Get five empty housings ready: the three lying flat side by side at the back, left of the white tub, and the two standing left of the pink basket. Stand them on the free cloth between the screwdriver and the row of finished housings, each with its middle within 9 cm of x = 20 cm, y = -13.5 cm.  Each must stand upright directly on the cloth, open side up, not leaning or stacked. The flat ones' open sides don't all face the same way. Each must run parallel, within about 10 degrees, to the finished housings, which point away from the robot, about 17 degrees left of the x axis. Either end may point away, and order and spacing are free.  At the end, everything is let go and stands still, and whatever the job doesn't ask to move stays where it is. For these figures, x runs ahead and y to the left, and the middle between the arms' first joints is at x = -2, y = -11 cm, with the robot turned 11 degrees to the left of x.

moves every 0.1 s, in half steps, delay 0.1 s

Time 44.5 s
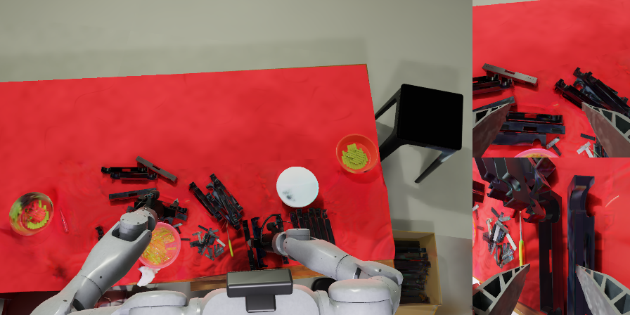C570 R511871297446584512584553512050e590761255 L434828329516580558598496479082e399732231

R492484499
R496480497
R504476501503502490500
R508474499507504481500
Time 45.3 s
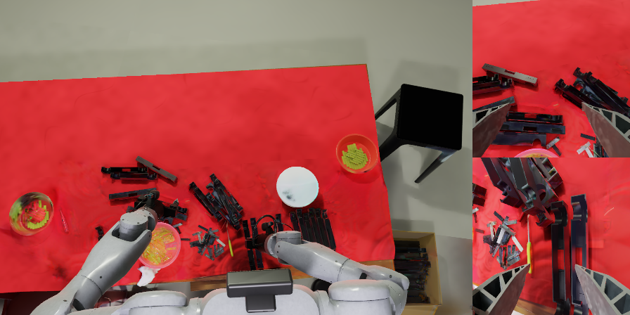C570 R512862297462590519592536512050e593760252 L434828329516580558598496479082e399732231

R508476501506502487500
R504488501503500494500
R504496501
R506500501
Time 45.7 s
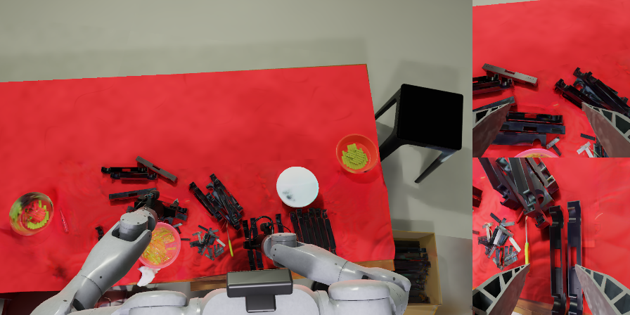C570 R512859297467592521594531513050e594760251 L434828329516580558598496479082e399732231

R506500501
R504500501
R504500503
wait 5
R516500500e510494498
R557500501500502498500e535478495
R609500501499504496500e568456494
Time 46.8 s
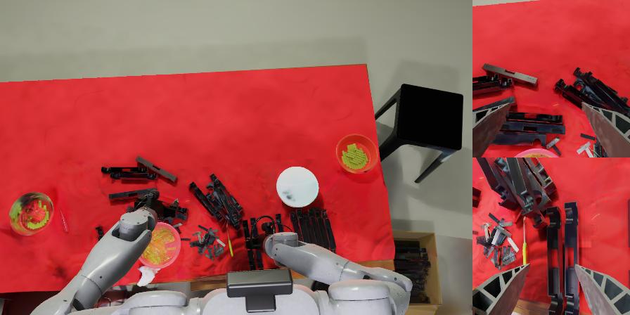C570 R516859297467592522594531513050e598757250 L434828329516580558598496479082e399732231

R654492499499506494500e590432494
R682478504501506492500e602408491
R690464501501506492500e601392491
R682452500502504490500e588384493
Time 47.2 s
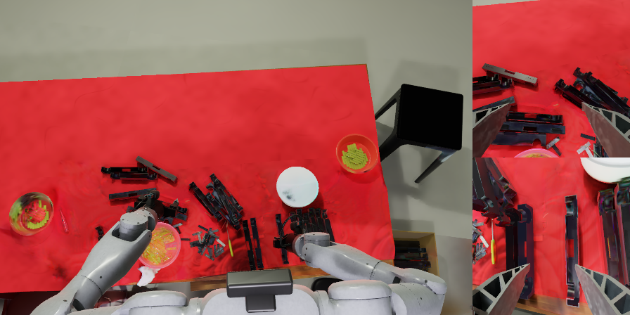C570 R547854298470593523595529509050e613743249 L434828329516580558598496479082e399732231

R658448498502502490500e570390495
R620450498501502492500e549408495
R575466499e529440498
R531486499e510474500
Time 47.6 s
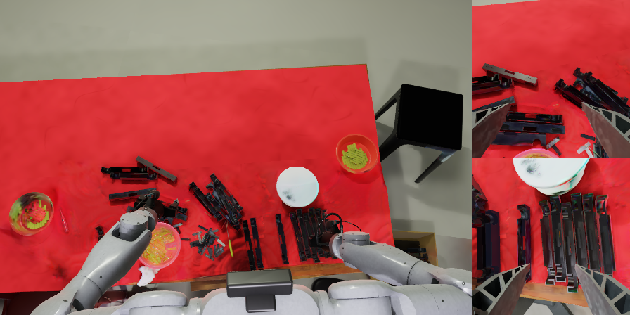C570 R571845298475594524597524508050e624727248 L434828329516580558598496479082e399732231

R506496499
hold
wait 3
L492508497498498500500e500500500
L472528488492494501500e502502502
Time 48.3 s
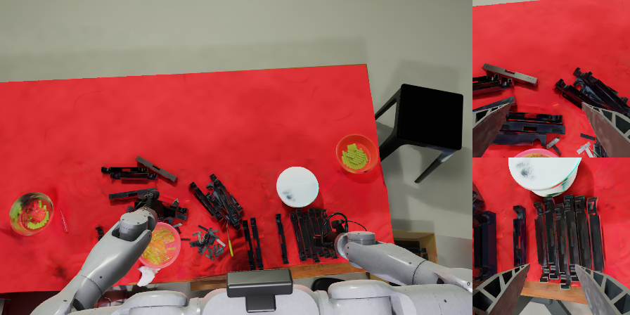C570 R572845297475594524597524508050e625724248 L434828329516580558598496479082e399732232

L446556471484490502500e503506507
L420578455475484502500e505508509
L400590440469478501500e506510511
L384592427465474501500e506512515
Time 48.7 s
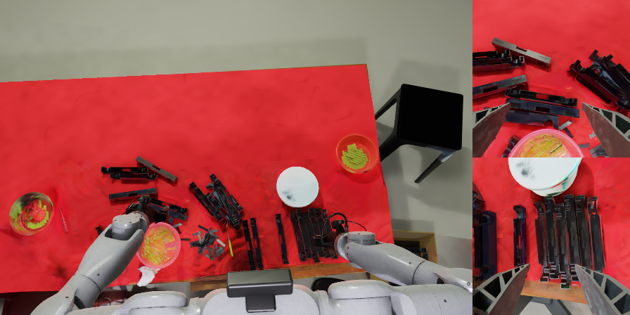C570 R572845297475594524597524508050e625724248 L419842320510588546599494491082e399734233

L373590418465470501500e507512517
L370580411467468501500e507512517
L373568408469466501500e507512517
L379552408473466502500e507512519
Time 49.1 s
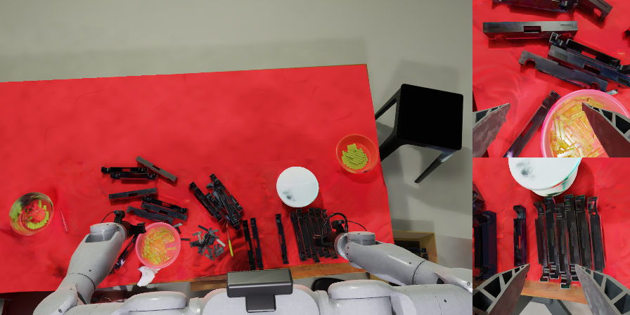C570 R572845297475594524597524508050e625724248 L394858303502597525599494514082e401736236

L387536416477468503500e507510517
L402522426480470501500e507510517
L420512441486474502500e506508515
L442506457491480503500e504504511
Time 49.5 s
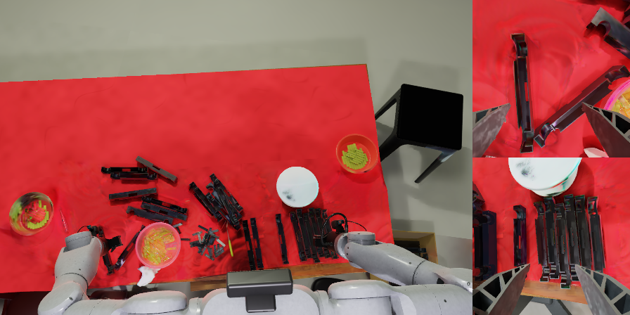C570 R572845297475594524597524508050e625724248 L374863288498599512593498536082e402737239

L466504472494488501500e503504507
L488502488e501502504
hold
hold
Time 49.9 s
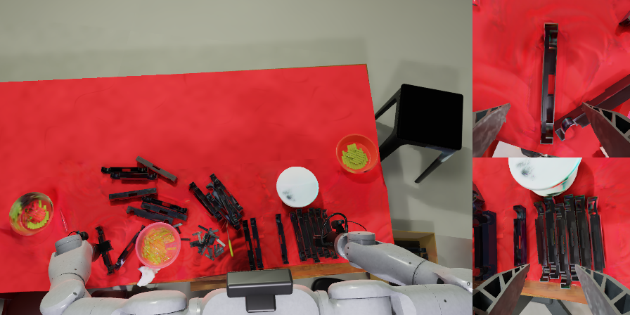C570 R572845297475594524597524508050e625724248 L369864284497600509591499541082e402738240

hold
hold
L505506495500502500460
L506512489500502500460
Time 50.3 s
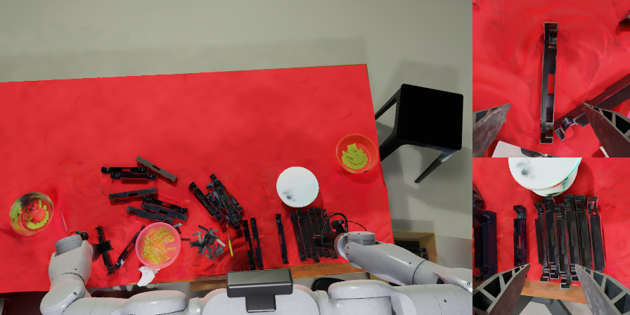C570 R572845297475594524597524508050e625724248 L369864284496600509591500540069e402738240

L514528472498504498467
L518538460496504497486
L516544464496504499495
L512542477
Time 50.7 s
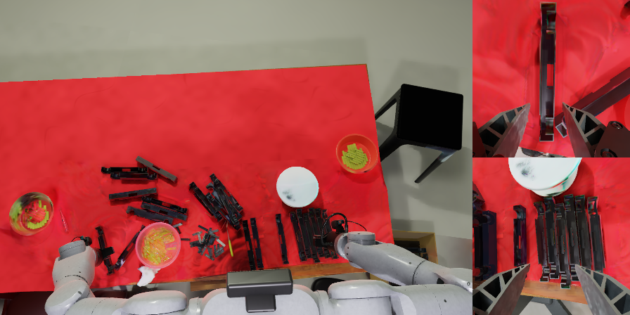C570 R572845297475594524597524508050e625724248 L372870278497600508593499538036e405742241

L507536491
L503532496
L500522500
L502514500
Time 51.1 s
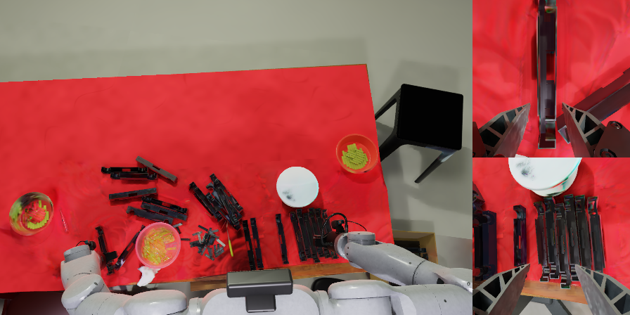C570 R572845297475594524597524508050e625724248 L373876277498600508593499537036e410747245

L502506500500500500464
L502502500500500500464
L500500500500500500478
L500500500500500500480
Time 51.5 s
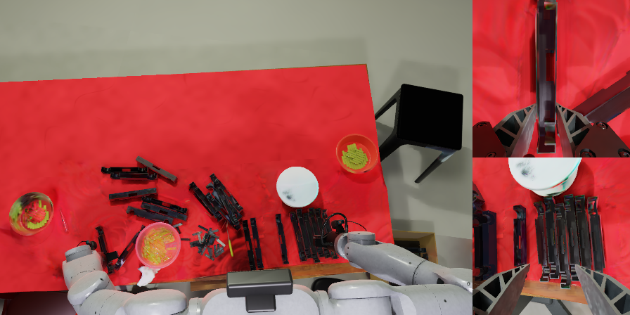C570 R572845297475594524597524508050e625724248 L373877277498600508593499537021e411748246

L500500500500500500480
L500500500500500500480
L500490500
L500480500
L496460497
L496446497
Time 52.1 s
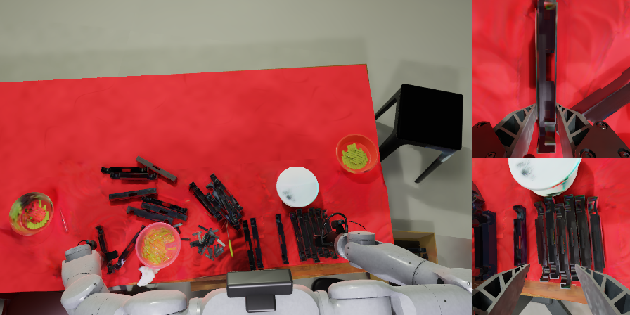C570 R572845297475594524597524508050e625724248 L373873277498600508593499538021e407744242

L496440497
L498440498
L498440498
L496440497
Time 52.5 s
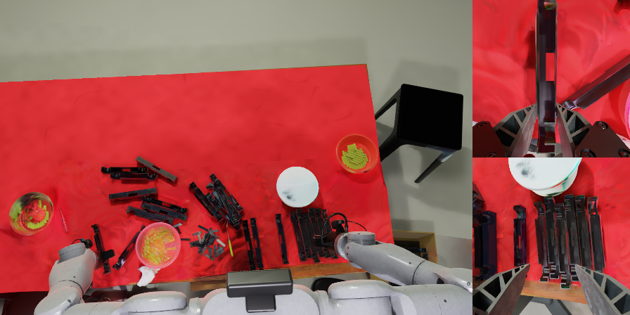C570 R572845297475594524597524508050e625724248 L373862277498600508593499538021e399733235

L496452497
L496464499
L498482500
L498492500
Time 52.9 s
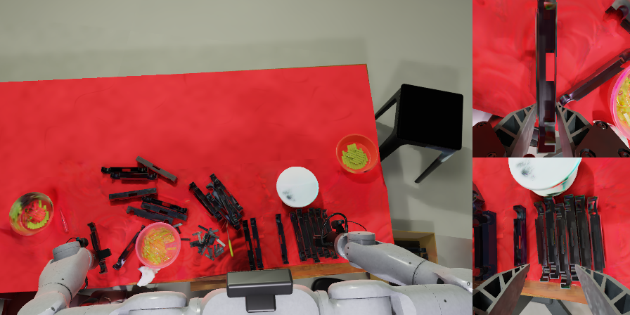C570 R572845297475594524597524508050e625724248 L373854277498600508593499537021e396726233

hold
hold
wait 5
L506504503e502504502
L526510512e504512503
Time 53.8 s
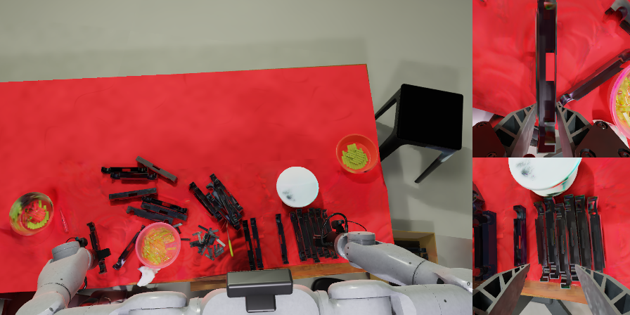C570 R572845297475594524597524508050e625724248 L372854277497600508593500538020e396726233

L559520525498500498490e510522503
L593528541501500494490e515532506
L615528552501500492490e519538511
L637524559501500492490e523544512
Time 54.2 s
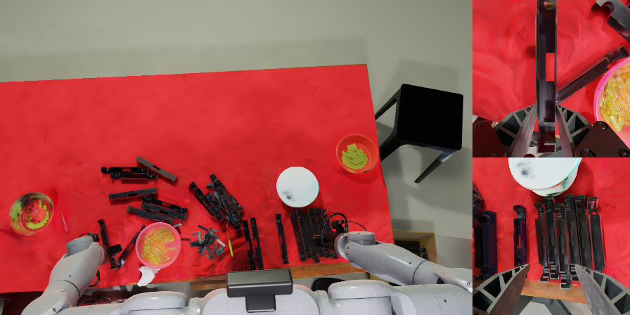C570 R572845297475594524597524508050e625724248 L387859283498600506592499538020e398731234

L654516566501502492490e528548514
L667504570501506492490e532550517
L673490573501508492490e535550522
L675474573503508490490e537550524
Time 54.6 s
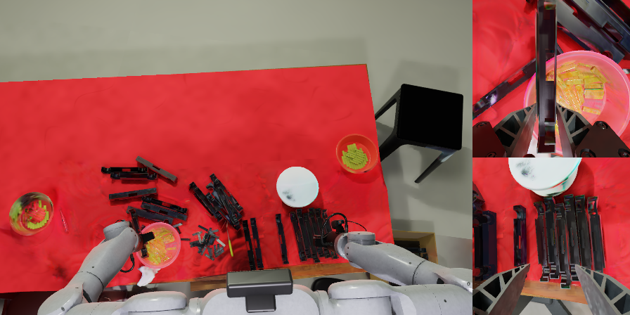C570 R572845297475594524597524508050e625724248 L416860295501600505593498536021e403740238

L669460571503508492490e539548524
L656450562503510492490e541544524
L647442557505512493490e541540524
L626440550507512495490e537534524
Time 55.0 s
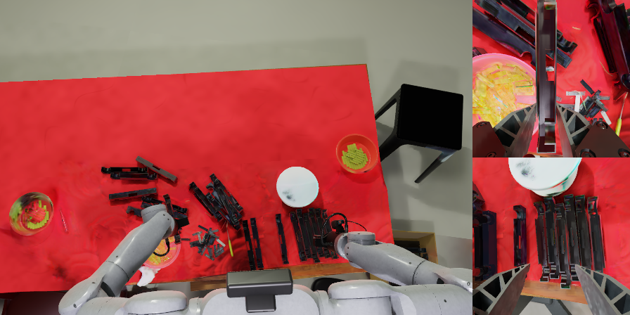C570 R572845297475594524597524508050e625724248 L446851306504600506595495530021e411748242

L609440541507510497490e535528524
L586446533505508497490e529522521
L565458526505508497490e524518516
L538474516e515510510
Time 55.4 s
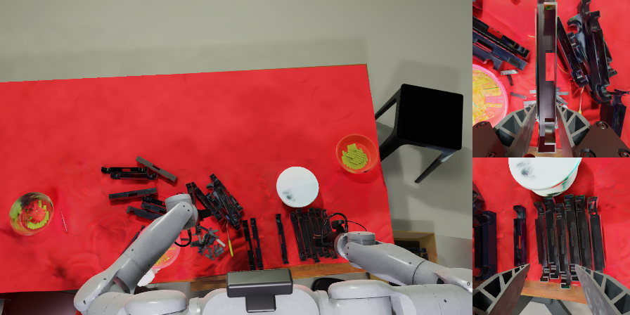C570 R572845297475594524597524508050e625724248 L462841312505599509597493524021e416752245

L519488507e507506505
L507496505
L506498503
L506500503
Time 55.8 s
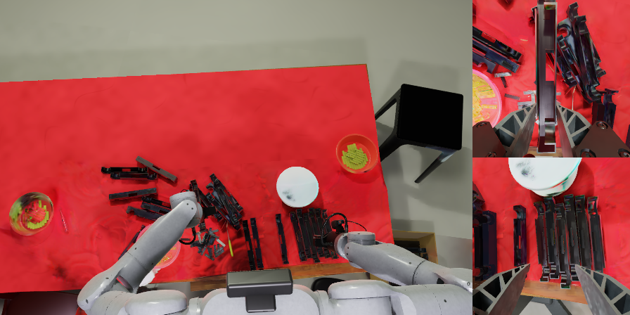C570 R572845297475594524597524508050e625724248 L464839313506599509597492523021e417753246

L506500503
L504500503
hold
L515510496e510506502
L552538480496498497490e534524505
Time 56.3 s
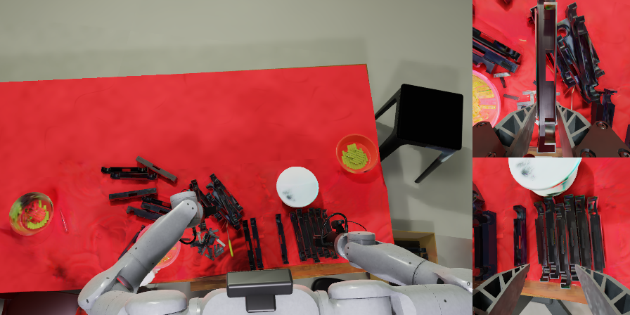C570 R572845297475594524597524508050e625724248 L465840314505599510597492523021e420755246

L608570454493500495490e566544506
L658588431491502495490e598556507
L697586417491506495490e620558506
L718570412495510493490e635550507
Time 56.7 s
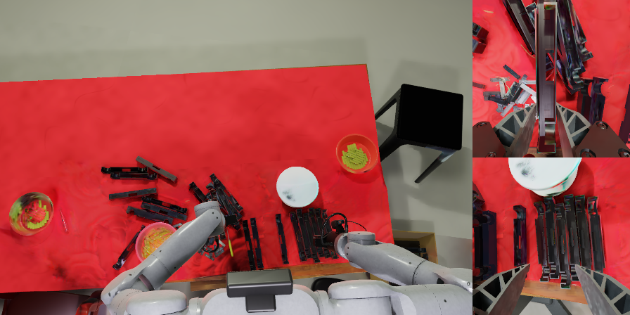C570 R572845297475594524597524508050e625724248 L491855303507600506597492523021e435763247

L719544416501514494490e633536502
L698522425505514495490e622522498
L658504443507512495490e598510497
L599498463505510497490e561504497
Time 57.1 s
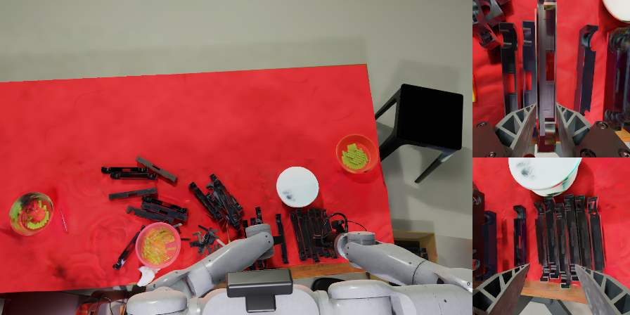C570 R572845297475594524597524508050e625724248 L529861290511599509598488515021e456768248

L541498482e525500498
L509500493
hold
L501502496
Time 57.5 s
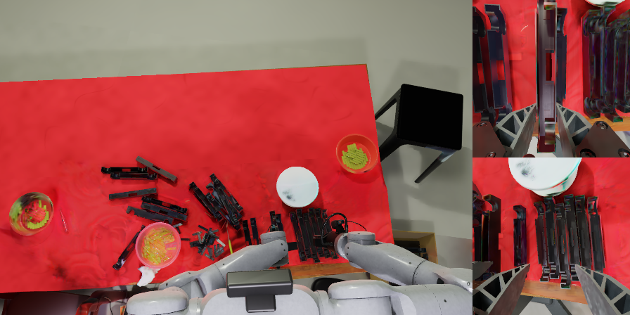C570 R572845297475594524597524508050e625724248 L534861288512599509598487513021e462769248

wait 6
L500514500500500498490
L498526500501500496490
L494542499501500496490
L494550501503500496490
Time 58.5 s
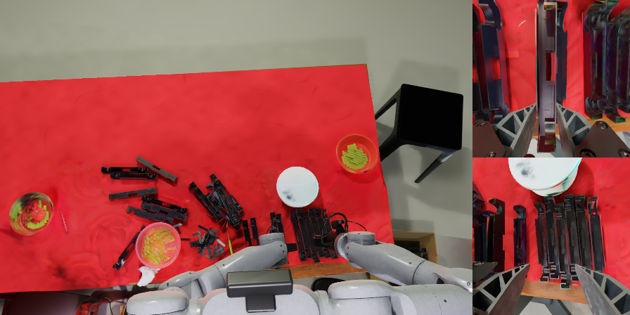C570 R572845297475594524597524508050e625724248 L535865288515598509598484512021e463769248

L494548501
L496540501
L499530504
L498524502
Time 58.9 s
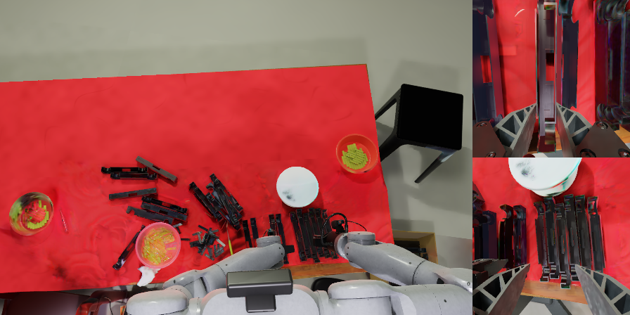C570 R572845297475594524597524508050e625724248 L534874288515598510598484512021e465768249

L500514502
L500508502
L501502504500500500514
L499500504500500500508
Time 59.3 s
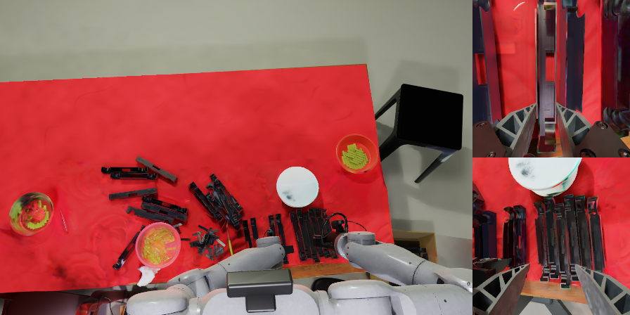C570 R572845297475594524597524508050e625724248 L534876288515598510598484512021e467768250

L499500504500500500506
hold
hold
hold
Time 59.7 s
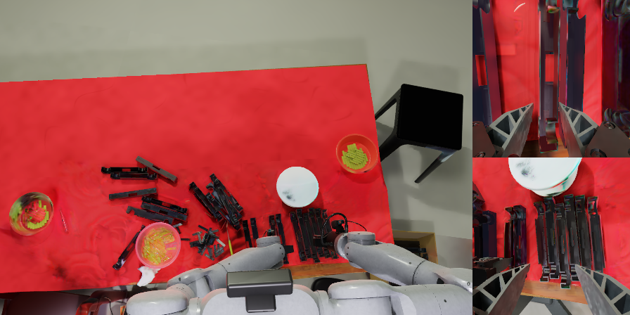C570 R572845297475594524597524508050e625724248 L534876288515598510598484512029e467768250

L500492500
L500484500
L498474500
L496470499
L494456499500498500531
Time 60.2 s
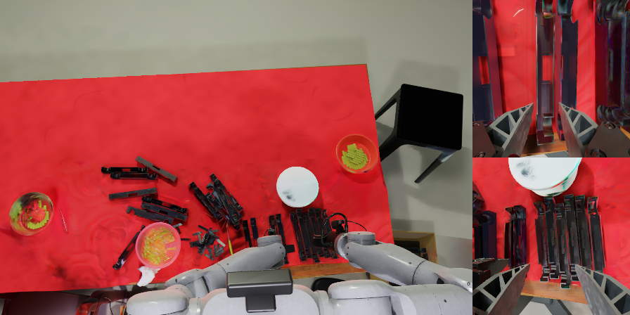C570 R572845297475594524597524508050e625724248 L535871288515598510598484512029e465768249

L490446498500498500531
L492466501500500500519
L494490501
L494502499
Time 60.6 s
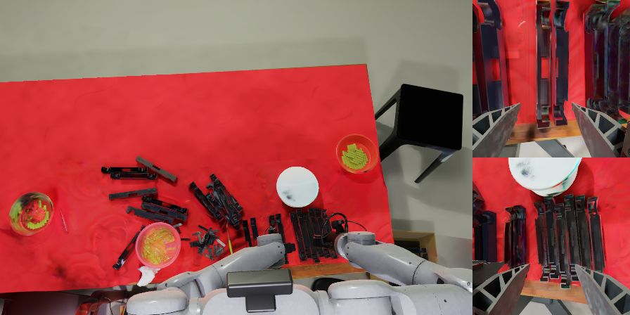C570 R572845297475594524597524508050e625724248 L534864288515598510598484512059e461769247

L494502499
L496500499
L496500499
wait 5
L484504510500502498500e488500502
L442510536504508499500e458496508
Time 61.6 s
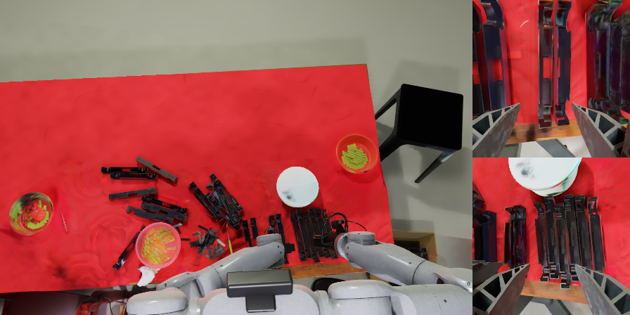C570 R572845297475594524597524508050e625724248 L533864288516598510598483512059e457768248

L384514567508516501500e423490516
L332510592510522503500e391478522
L294494600509526505500e373464521
L273474595507526509500e368450518
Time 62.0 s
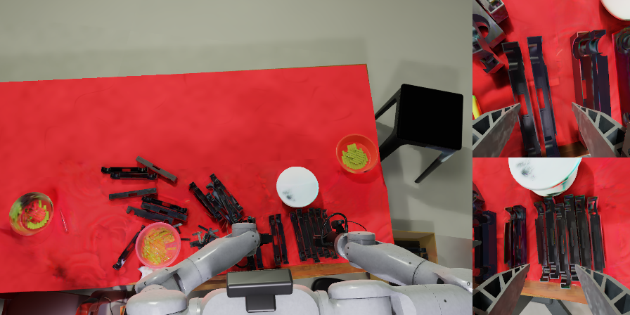C570 R572845297475594524597524508050e625724248 L504866302517598511598483495059e441764250

L273454580502524512500e375440513
L296440562500520512500e391436510
L339440544498514510500e417442503
L399458525499508508500e449462500
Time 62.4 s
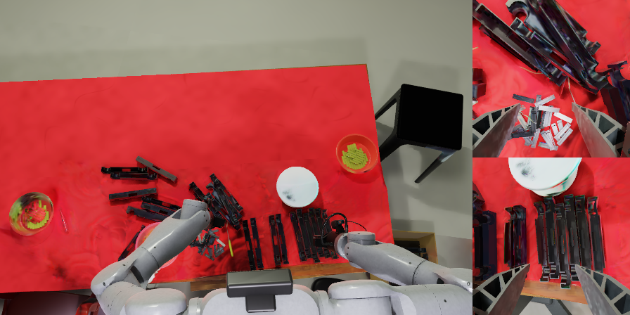C570 R572845297475594524597524508050e625724248 L464856314512599508597490480059e421755252

L460480512e480484501
L494494501
hold
hold
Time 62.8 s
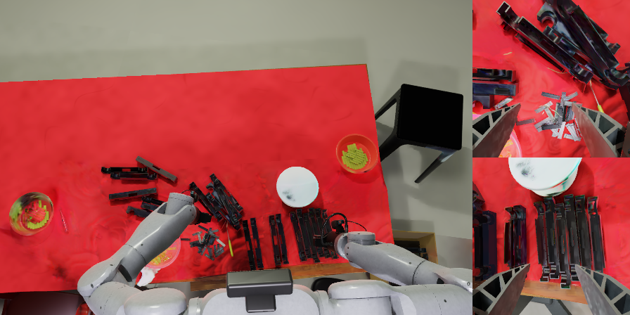C570 R572845297475594524597524508050e625724248 L459853315510599508597492479059e416751252

hold
L494504499e498498500
L474514498502498500500e493496495
L438528497506496503500e484490487
L407538488507496505500e477484480
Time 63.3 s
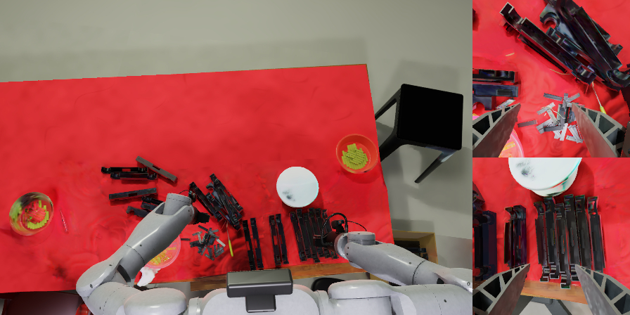C570 R572845297475594524597524508050e625724248 L455856316511599511597492479059e414750251

L382544478507498507500e471480475
L365542467507502509500e468474473
L351538455506508511500e466470471
L345530442505516509500e464466470
